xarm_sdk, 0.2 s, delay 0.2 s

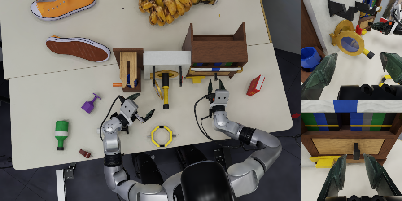R 361 -198 82, 97 -18 -17, -18 -98 1, 32. L 330 94 119, 45 -85 -28, -86 -50 12, 82. Camera 140 118 1106, 19 -4 -98, -21 -98 0
right.set_servo_cartesian([360.7, -197.7, 82.5, 176.7, -80.1, -7.3])
right.set_gripper_position(337)
left.set_servo_cartesian([330.3, 93.9, 118.9, 156.1, -72.4, -36.9])
left.set_gripper_position(850)

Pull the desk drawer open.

right.set_servo_cartesian([375.5, -203.8, 80.5, 177.2, -80.0, -8.3])
right.set_gripper_position(0)
left.set_servo_cartesian([330.3, 93.9, 119.0, 156.2, -72.4, -37.0])
